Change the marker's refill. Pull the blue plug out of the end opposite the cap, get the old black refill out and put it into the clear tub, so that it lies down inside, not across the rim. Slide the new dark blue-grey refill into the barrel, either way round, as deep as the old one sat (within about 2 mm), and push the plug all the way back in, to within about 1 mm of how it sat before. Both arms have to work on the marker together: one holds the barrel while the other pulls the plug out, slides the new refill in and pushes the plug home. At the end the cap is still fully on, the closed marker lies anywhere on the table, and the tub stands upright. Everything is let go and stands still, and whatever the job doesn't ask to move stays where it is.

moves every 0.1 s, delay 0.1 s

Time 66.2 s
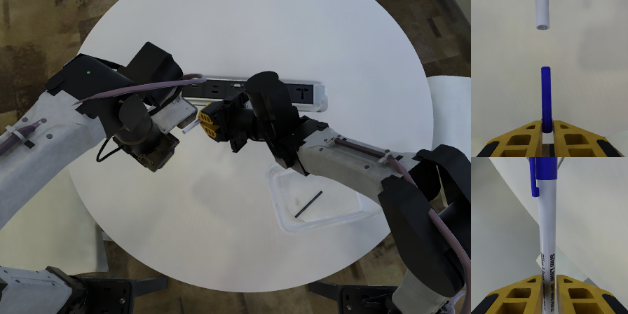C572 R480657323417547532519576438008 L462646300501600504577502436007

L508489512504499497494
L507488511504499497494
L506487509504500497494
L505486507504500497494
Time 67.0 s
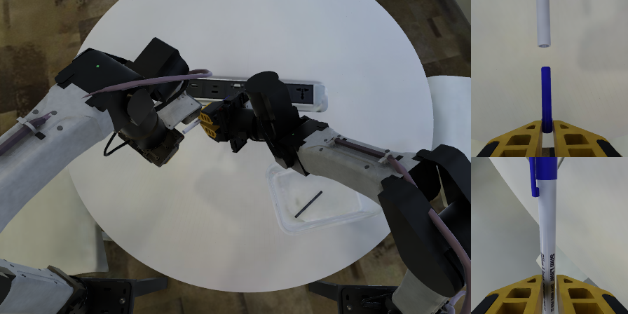C572 R480657323417547532519576438008 L464646303501600505577502436007

L501492502502500498494
L500494500
L500495501
L500496500
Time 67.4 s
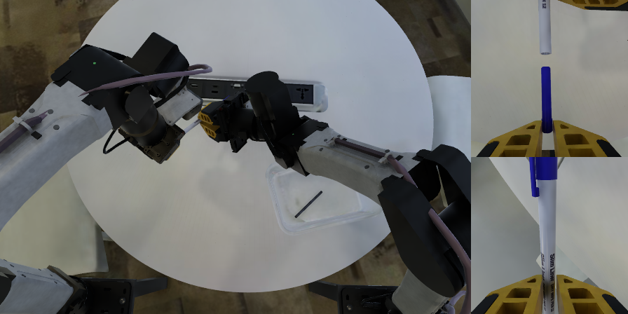C572 R480657323417547532519576438008 L465644304502600507577503436007

L500497500
L500497500
L500497500
L500497500
L500497500
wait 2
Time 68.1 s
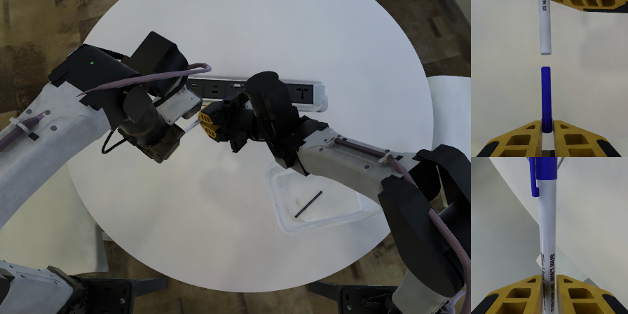C572 R480657323417547532519576438008 L465643304503600508577503436007

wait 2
L500503501500501500494
L502505502500503500494
L502507502500503500494
L502509503500504501494
L503510504499503501494
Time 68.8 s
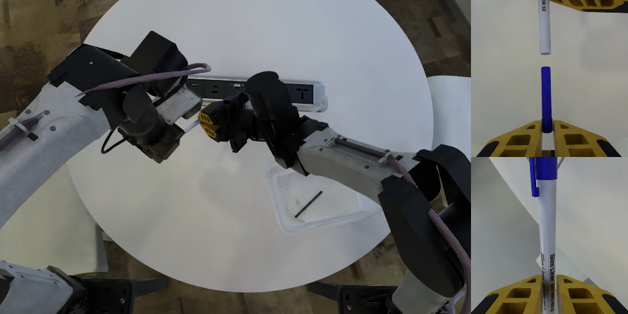C572 R480657323417547532519576438008 L465643304503600508577503436007

L502511504499503501494
L502511503
L502511503
L501511502
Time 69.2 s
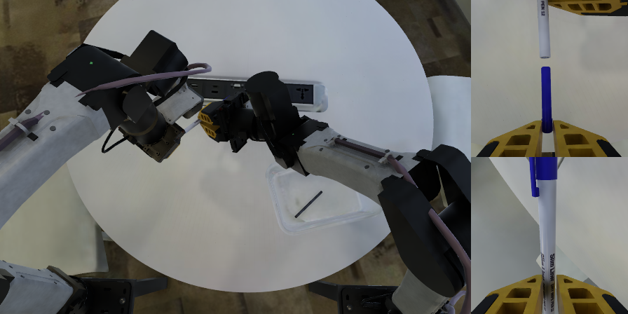C572 R480657323417547532519576438008 L465643305504600509576503435007

L501511502
L501511502
L500511501498501502494
L500510499498501502494
